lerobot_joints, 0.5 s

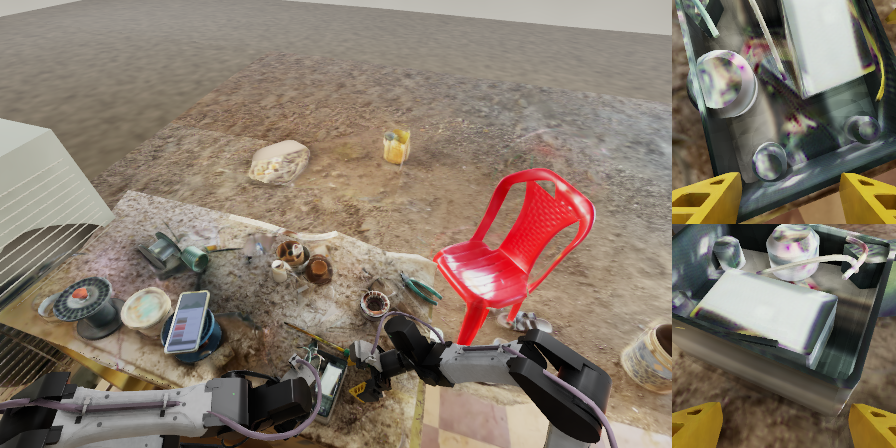R joints 51 111 50 17 -40 -23, 190 6 39, -15 84 -52, 99 10 -13, 64. L joints -75 74 44 -36 -14 -35, 114 135 82, 34 -31 -89, -60 -80 5, 49. Camera -76 48 851, 70 2 -71, 5 -100 2
{"right_j1.pos": 50.7, "right_j2.pos": 111.0, "right_j3.pos": 50.5, "right_j4.pos": 17.3, "right_j5.pos": -40.2, "right_j6.pos": -23.1, "right_grip.pos": 68, "left_j1.pos": -75.1, "left_j2.pos": 74.1, "left_j3.pos": 44.0, "left_j4.pos": -36.3, "left_j5.pos": -13.9, "left_j6.pos": -35.4, "left_grip.pos": 52}

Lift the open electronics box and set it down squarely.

{"right_j1.pos": 51.1, "right_j2.pos": 112.2, "right_j3.pos": 51.2, "right_j4.pos": 18.2, "right_j5.pos": -39.6, "right_j6.pos": -22.8, "right_grip.pos": 68, "left_j1.pos": -74.9, "left_j2.pos": 74.0, "left_j3.pos": 44.2, "left_j4.pos": -35.6, "left_j5.pos": -13.4, "left_j6.pos": -35.1, "left_grip.pos": 52}
